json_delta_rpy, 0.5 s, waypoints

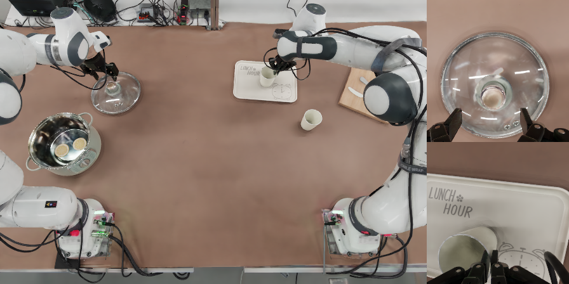R 638 -279 86, -2 16 -99, 8 -98 -16, 3. L 580 489 122, 0 0 -100, -6 -100 0, 74. Camera -83 8 1068, 36 1 -93, 0 -100 -1

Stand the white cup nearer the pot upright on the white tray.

{"right": {"position": {"x": 0.2, "y": 3.4, "z": -0.5}, "rotation": {"roll": 0.3, "pitch": 0.0, "yaw": 0.1}, "grip": 0.00}, "left": {"position": {"x": 2.7, "y": 0.0, "z": -61.3}}}
